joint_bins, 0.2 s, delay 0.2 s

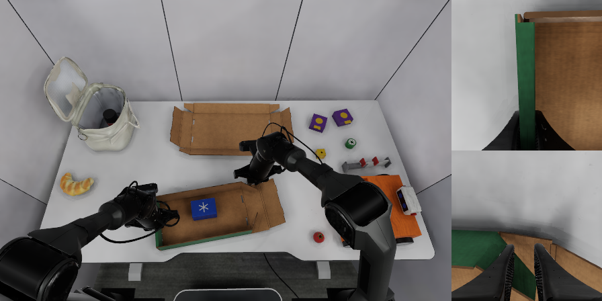R joints 31 122 -86 8 58 17, 346 -72 49, -3 14 -99, 15 -98 -14, 16. L joints -22 92 -37 0 37 -31, 216 218 33, 2 -1 -100, 17 -98 2, 9. Camera 10 19 856, 49 -1 -87, -1 -100 0

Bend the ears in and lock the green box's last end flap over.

125 112 141 129 132 124 40 128 128 129 128 128 128 0
